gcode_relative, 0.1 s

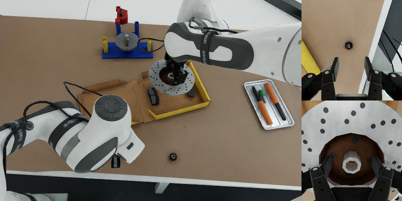R 491 -79 133, -11 11 -99, -94 -34 7, 73. L 193 108 84, -2 7 -100, -99 -12 1, 50. Camera -9 7 837, 49 -1 -87, 4 -100 4

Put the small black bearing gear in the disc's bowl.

T1 G91 G1 X1.2 Y-3.4 Z-9.2 A-1.1 B-0.6 C-0.1 S87.4
T2 G91 G1 X0.0 Y-0.1 Z-4.0 A0.0 B0.0 C0.0 S50.5
